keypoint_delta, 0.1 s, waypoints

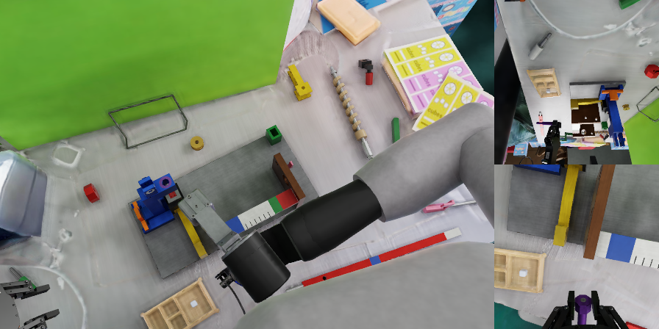R -19 842 100, -11 99 9, 78 3 62, 20. L -298 685 28, 64 69 33, -45 -1 89, 32. Camera 928, 0 94 34, 100 0 0

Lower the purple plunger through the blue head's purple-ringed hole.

R505479511474488531439489509 L500500500498500504502499497
